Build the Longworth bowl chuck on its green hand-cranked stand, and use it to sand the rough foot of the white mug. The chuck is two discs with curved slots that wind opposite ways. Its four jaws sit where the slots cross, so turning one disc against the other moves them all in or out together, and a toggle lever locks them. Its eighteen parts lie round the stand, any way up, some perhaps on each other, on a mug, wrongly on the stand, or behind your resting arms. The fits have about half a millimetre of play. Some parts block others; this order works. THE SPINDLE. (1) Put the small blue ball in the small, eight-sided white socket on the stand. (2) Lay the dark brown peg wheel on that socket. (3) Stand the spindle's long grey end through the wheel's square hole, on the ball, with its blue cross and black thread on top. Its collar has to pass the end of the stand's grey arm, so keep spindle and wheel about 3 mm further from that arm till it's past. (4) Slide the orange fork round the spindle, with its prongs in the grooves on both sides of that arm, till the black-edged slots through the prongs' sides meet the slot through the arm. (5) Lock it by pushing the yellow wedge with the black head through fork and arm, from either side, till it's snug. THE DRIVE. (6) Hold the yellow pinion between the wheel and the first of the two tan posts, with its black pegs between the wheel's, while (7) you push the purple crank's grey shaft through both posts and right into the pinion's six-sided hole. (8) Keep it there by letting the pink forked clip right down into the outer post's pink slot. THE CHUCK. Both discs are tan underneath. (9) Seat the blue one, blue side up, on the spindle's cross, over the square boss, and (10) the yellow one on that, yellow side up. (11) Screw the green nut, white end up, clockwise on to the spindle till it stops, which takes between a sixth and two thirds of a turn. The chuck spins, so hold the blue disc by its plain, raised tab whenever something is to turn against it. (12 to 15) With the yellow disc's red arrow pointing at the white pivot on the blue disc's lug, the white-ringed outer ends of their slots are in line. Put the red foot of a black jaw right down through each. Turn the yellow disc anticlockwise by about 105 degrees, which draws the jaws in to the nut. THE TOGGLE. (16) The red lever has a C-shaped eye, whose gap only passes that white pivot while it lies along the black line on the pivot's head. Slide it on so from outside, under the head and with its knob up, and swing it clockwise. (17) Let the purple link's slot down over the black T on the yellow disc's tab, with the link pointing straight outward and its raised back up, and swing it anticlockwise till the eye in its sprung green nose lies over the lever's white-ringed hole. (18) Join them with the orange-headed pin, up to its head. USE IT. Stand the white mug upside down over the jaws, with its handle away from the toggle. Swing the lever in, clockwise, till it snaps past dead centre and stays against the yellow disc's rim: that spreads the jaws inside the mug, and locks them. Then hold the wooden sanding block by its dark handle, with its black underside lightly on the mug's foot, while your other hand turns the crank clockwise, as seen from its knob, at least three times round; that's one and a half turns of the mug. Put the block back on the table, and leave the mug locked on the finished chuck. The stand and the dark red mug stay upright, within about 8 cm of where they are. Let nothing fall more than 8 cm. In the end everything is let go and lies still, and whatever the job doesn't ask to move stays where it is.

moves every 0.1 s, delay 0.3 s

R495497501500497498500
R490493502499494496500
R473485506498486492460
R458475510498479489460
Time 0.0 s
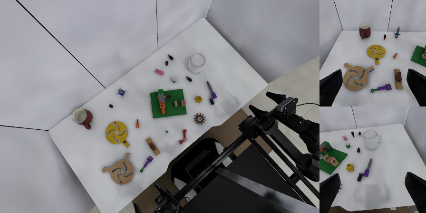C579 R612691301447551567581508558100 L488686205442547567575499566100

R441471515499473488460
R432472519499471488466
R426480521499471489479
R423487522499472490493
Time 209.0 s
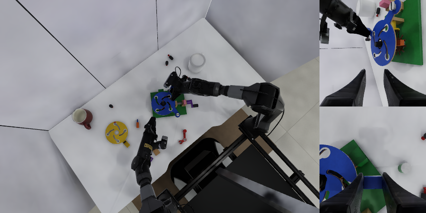C579 R517729326457587523549501587028 L495716281521541589501590457027

R498511499
R498513499
R499513499
R500514499
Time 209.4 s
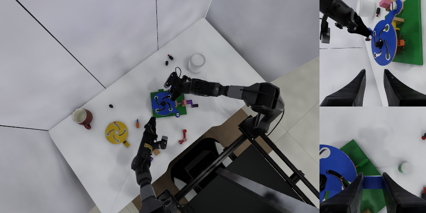C579 R516729326456587523549502587028 L495716281521541589501590457027

R500512499
R500510500
R500509500
R500508500
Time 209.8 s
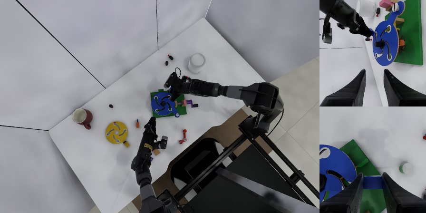C579 R516731326455586523549502587028 L495716281521541589501590457027

R500508500
R500508499
R500507499
R501506499
R501505499
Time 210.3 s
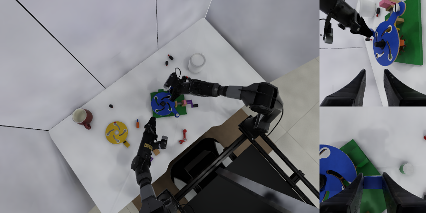C579 R516731326455586523549502587028 L495716281521541589501590457027

R501502499
R501502499
R501502499
R501502499
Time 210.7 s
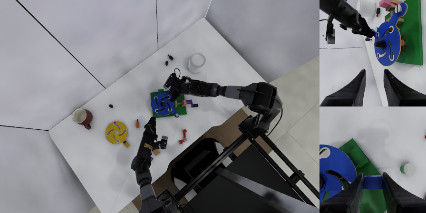C579 R516733326455586523549502587028 L495716281521541589501590457027

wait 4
R501501500500500499514
R501501500500500499510
R501501500500500500506
R499497500
R498496501
R498496501
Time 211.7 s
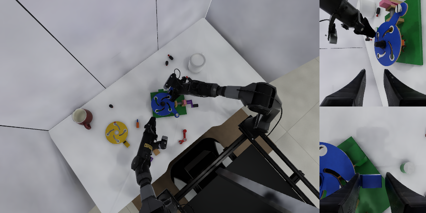C579 R517734326457587523549501587038 L495716281521541589501590457027

R498496500
R498496500
R498496500
R498496500
R498497500
R498497500
R499497501
R499497501
R499498500
R499498500
hold
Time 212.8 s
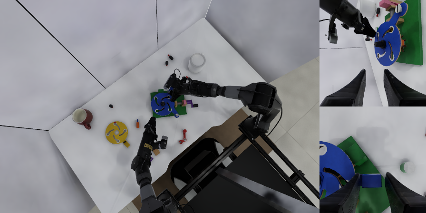C579 R517734326457587523549501587038 L495716281521541589501590457027

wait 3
R501496499 L493502502499496498500
R503493497 L486504503497492497500
R508484494 L470509504493482492510
R514479492 L455514504490474489510
R516480493499502497500 L445517502488467485505
R515483495498503497500 L441519499487464483500
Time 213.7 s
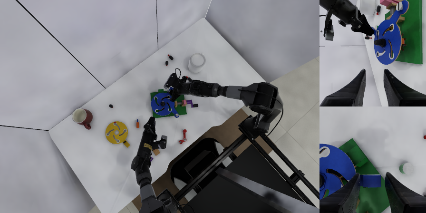C579 R516730326454586524549501587038 L493717281516544589507589455031

R509487504496509497500 L443521494487463481500
R503487513495514499500 L445521490488463481500
R500492526492522499500 L450522486489463480500
R500500534490528498500 L454522483490463480500
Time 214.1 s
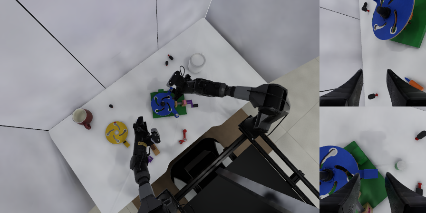C579 R520722326455586525552502586038 L477722281492555583538579452036

R506526538488533492500 L459522479491463479500
R512547537486535488500 L463522477491463479500
R518562531487531484500 L469522475492463479500
R523567525489527483500 L473522474492463479500
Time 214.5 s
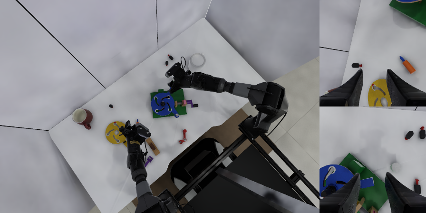C579 R517719334460587529573511568038 L463728276474567569570562466036

R521554517492519486500 L479521472492463479500
R517540511495514489500 L484520471492463478500
R512522506498507493500 L490519471493463478500
R509512504499504495500 L495519472493463477500
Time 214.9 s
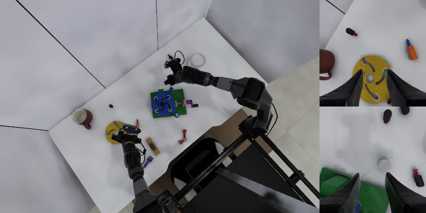C579 R522737342482595526591506540038 L455734267467580550591542494036

R508508503500502496500 L500518473493464477500
R507507503500501496500 L505517474492464477500
R507507502500501496500 L509514476492466477500
R508507502500500496500 L513512478493467478500
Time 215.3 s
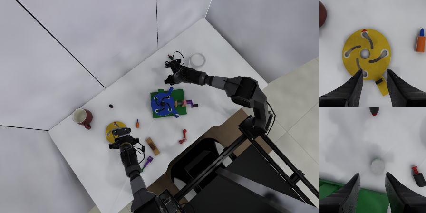C579 R523741343486596525594505535038 L453740257472592528592517534036

R507506502500500496500 L511508483494474482500
R505505501 L509506488495481487500
R503503500 L504504494497489492500
L501503497498495496500
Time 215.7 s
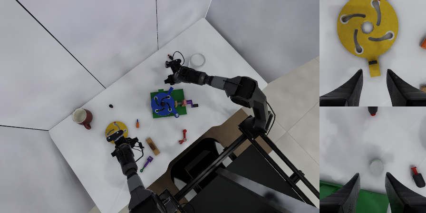C579 R524741344488596525594503535038 L457742251485598515579503561036

L499502499
L498502500
L497502500
L497502500
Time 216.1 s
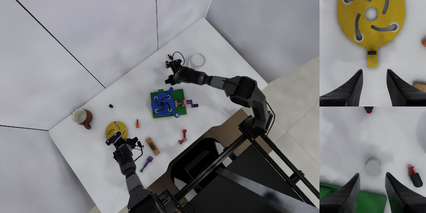C579 R525743344490596525594501535038 L459743250490599512574500567036

L498502500
hold
hold
hold
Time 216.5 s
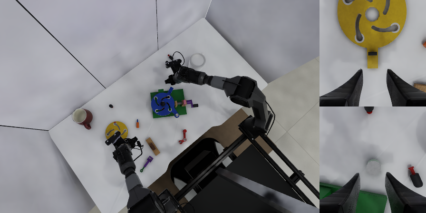C579 R525742344490596525594501535038 L458743250490599511574500568036

hold
R500504501 L499507501
R500507503 L498513501
R499513505 L497520501
R499517506 L496522503
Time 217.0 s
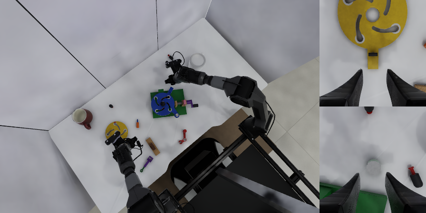C579 R525742344490596525594501535038 L458744250490599511574500568036

R498517507 L497522503
R497513506501499502500 L498518502
R496511506 L499513500
R497510505 L499509500
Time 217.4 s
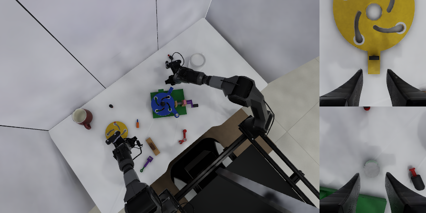C579 R525747345492597524594499535038 L457750250491599510573500568036

R498511504 L500508500
R499511504 L500508500
R499510504 L500507499
R498509504 L500505499
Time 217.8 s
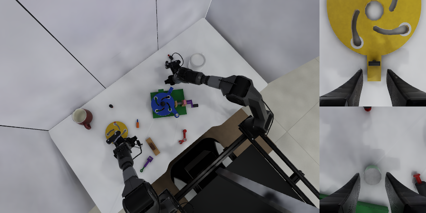C579 R524750346490596525594501535038 L456753251491599510573500568036

R498508503 L501503499
R498506503 L501502499
R497503503 L501502498
R498502502 L501502499
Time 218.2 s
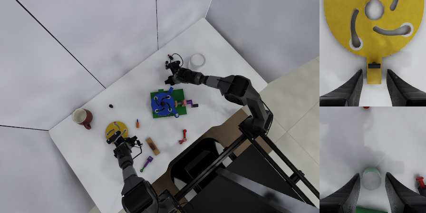C579 R525753347491596525594500535038 L456755251491599510573500568036

R498501502
R498501502
R498501502
R499501502
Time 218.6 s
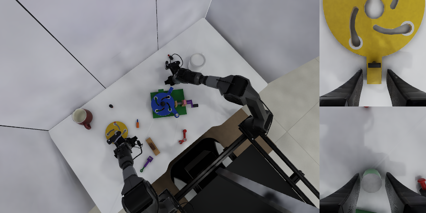C579 R525753347491596525594500535038 L457755251491599511573500568036

hold
hold
hold
hold
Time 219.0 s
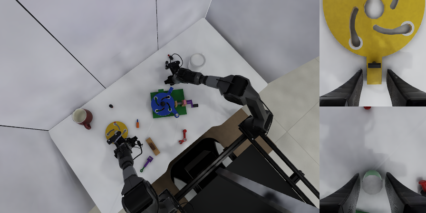C579 R524753347489596525594501535038 L457755251490599511573500568036

R501501499499500500479 L500500499500499500475
R500500499500500500479 L500500500500499500475
R500500499500500500489 L500500500500499500487
R500500499499500500490 L500500500500500500491
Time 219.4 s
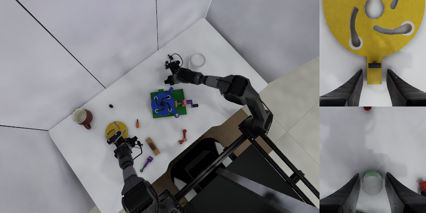C579 R524753347489596525594501535028 L456755251490599511573500568025

R500500499500500500490 L500500500500500500491
R500500499500500500490 L500500500500500500491
hold
hold
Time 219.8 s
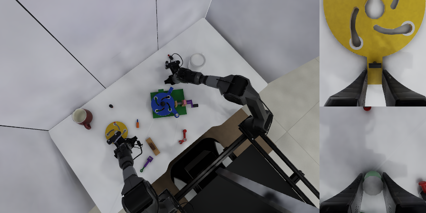C579 R524753348489596525594501535027 L456755251490599511573500568022

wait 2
R500496499 L500495500
R500491499 L500490500
R500481499 L501480500
R500471499 L500470501
R499468499 L499469502
R498470499 L498472504
R498479499 L498480505
R498487499 L498486505
R497491499 L498490505
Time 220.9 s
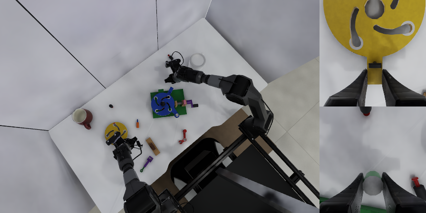C579 R524747348490596525594501535027 L457749249491599509573500569022

R497491499 L498491506
R497491499 L498491506
R497491499 L498491506
R497492500 L499493505
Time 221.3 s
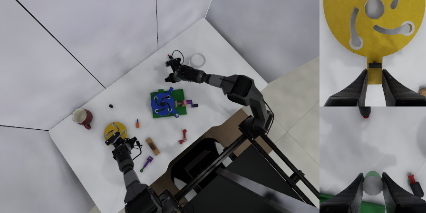C579 R525746348490596525594500535027 L457747249491599508573501569022

R498495500 L500495503
R499498499 L501498502
hold
hold
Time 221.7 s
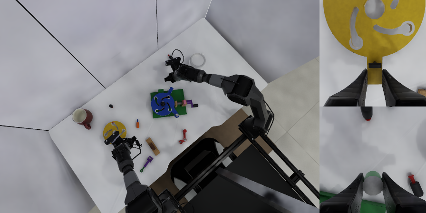C579 R524744348489596525594502535027 L456745250490599510573500569022

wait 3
R501493495497500502490 L502496505501503501490
R501486491494501504490 L504491511501505501490
R502469480489501509490 L511478525503512502490
R503457471484501514490 L517468535504517503490
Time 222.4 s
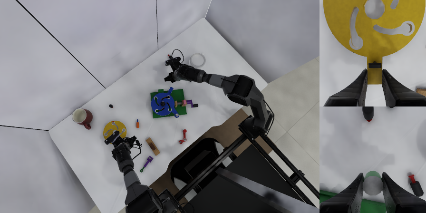C579 R523743348488596525594502535027 L457745251490599510573500568022

R505448463479501518490 L525460542504521504490
R505444458477500521490 L531457543504523504490
R504449452474499523490 L540459540503525503490
R504456447472499523490 L545463537502527502490
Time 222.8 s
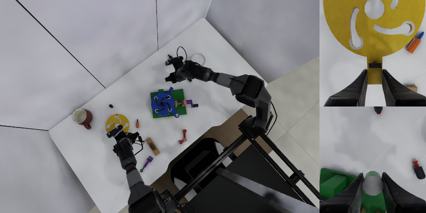C579 R523729338475596511592520533027 L461736261489598516584500555022

R504466449471500523490 L553472532499529501490
R503472453471502523490 L559480528497530500490
R502480468477503518490 L560491521494529500490
R501485480483504514490 L558501515492528499490
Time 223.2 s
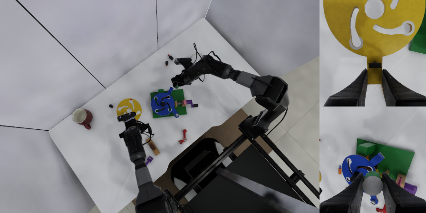C579 R524713321451585483582552522027 L476723275493597522596501527022

R501493492491503507490 L548508509492523499490
R501498498496502503490 L539510505493519499490
R501501502 L526513503495512500490
R502503503 L518516502496508500490
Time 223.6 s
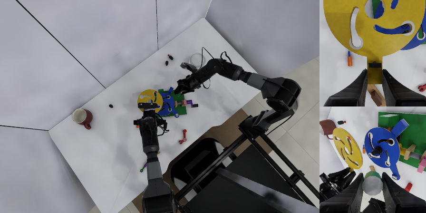C579 R524706312436570468572569507027 L495720282500598519600501495022

R502503503 L509516501497504500490
R502503503 L504516500498502500490
R501502503 L501512501
R501502502 L500510501
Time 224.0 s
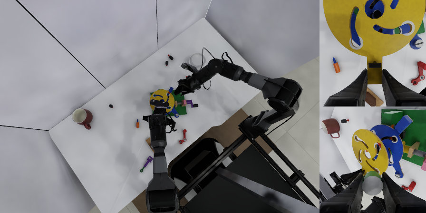C579 R524706312435569468572570506027 L502723282502599514599500483022

L500509500
L500508500
L500508500
L500508500
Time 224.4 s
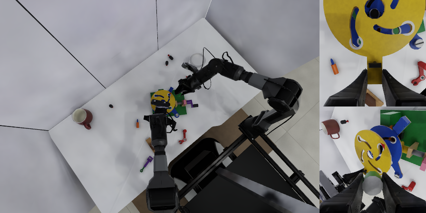C579 R524707312435569468572570506027 L502723282502599514598500482022

L500507500
L500504500
hold
hold
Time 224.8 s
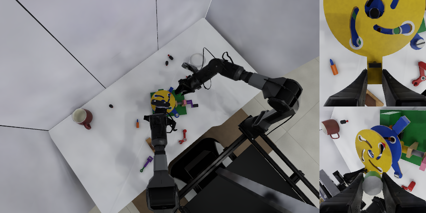C579 R524707312435569468572570506027 L503725282502599514598500482022

hold
L500502499
L500503499
L499506499
L499507499501500500490
L499508500
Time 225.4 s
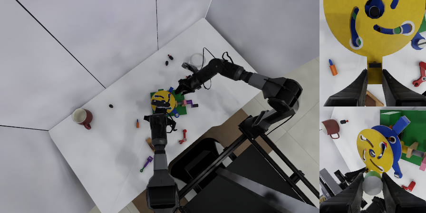C579 R524707312435569468572570506027 L503726282502599513598500482022

L499508500
L499505501
L499506500
L499507500
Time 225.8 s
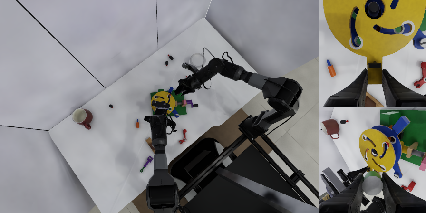C579 R524707312435569468572570506027 L503728282502599514598500482022

L499506500
L498506500
L498506500
L498506500
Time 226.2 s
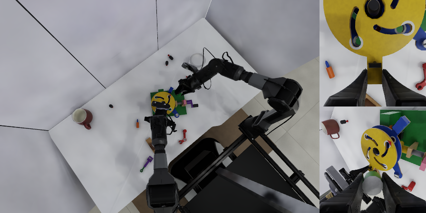C579 R524707312435569468572570506027 L503731282502599514598500482022

L498506500
L498505500
L498504500
L498504500
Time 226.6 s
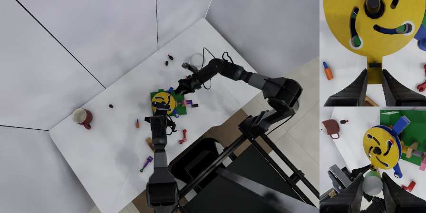C579 R524707312435569468572570506027 L503732282502599514598500482022

L498505500
L498506499
L498506499
L499505499
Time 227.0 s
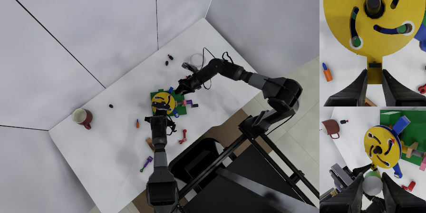C579 R524707312435569468572570506027 L503733282502599515598501482022

L499503499
L499502499
L499502499
L499502499
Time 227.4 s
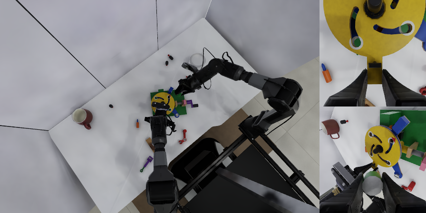C579 R524707312435569468572570506027 L502735282502599515598501482022

L499502499
L499501499
L499501499
hold
hold
L500501499499500500516
L500501499499500500516
L500501499499500500510
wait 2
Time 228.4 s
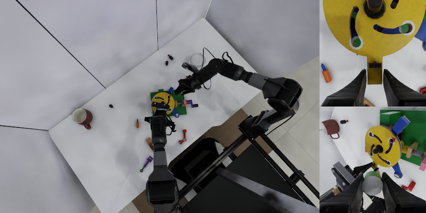C579 R524707312435569468572570506027 L502735282502599514598500482036

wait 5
L500495500
L500491500
L499482499
L499473498
L499468497502501501500
L499468496502501502500
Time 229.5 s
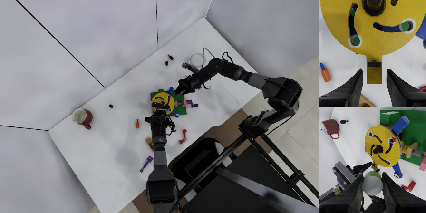C579 R524707312435569468572570505027 L503735281502599513598500482036

R498502498502497499490 L500477493501504505500
R496504496505493498490 L500485491500506508500
R492510492513485496490 L502491488499511514500
R489514489519478494490 L503495484499515518500
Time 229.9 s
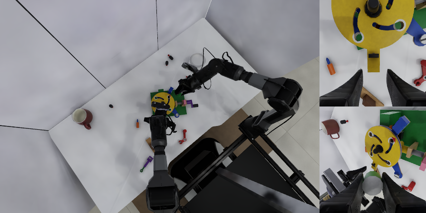C579 R524707312435569468572570506027 L502726280502599513598501481036

R486517487524472492490 L503494482499519523500
R485518487526470491490 L502492482500523527500
R484517489528469492490 L502488486503525529500
R484516492528470492490 L502484490505526529500
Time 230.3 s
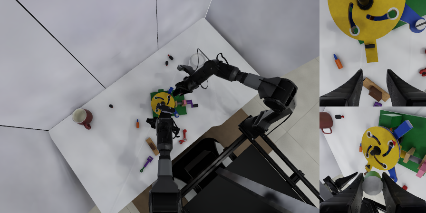C579 R521711311445577469572563530027 L503725275487598511593516466036

R482514495529470493490 L504480496507527528500
R480512496530471493490 L507477501509529527500
R479508497530473494490 L512475504511530525500
R478505498529475494490 L516473506512531524500
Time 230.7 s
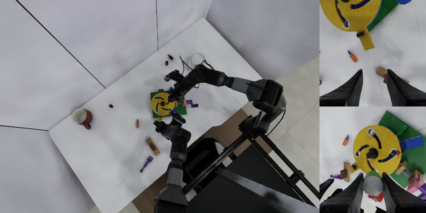C579 R515717308461589478560543568027 L504722270461590520569543442036

R480502499525479496490 L522472508514531522500
R483500500521483497490 L527471509514532521500
R487503500515488498490 L531471508515531519500
R490506500511492499490 L534471507514531517500
